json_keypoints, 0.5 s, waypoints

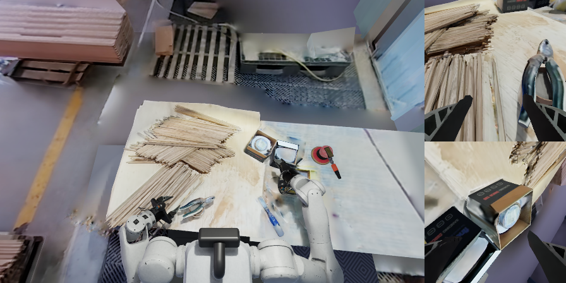R 432 -323 178, 69 28 -67, 46 54 70, 82. L 250 216 126, 55 -56 -62, -72 -70 -2, 62. Camera 55 13 1297, 42 1 -91, 1 -100 -1
{"right": {"points": [349.2, -356.7, 258.2, 408.5, -350.9, 142.1, 455.5, -295.4, 213.9]}, "left": {"points": [183.6, 282.5, 199.9, 220.6, 187.0, 124.9, 279.7, 244.6, 126.2]}}

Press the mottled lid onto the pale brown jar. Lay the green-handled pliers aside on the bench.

{"right": {"points": [448.6, -306.9, 264.9, 518.3, -337.5, 159.0, 515.0, -237.0, 177.1]}, "left": {"points": [195.3, 203.9, 191.2, 211.7, 103.6, 115.4, 280.6, 148.0, 115.8]}}
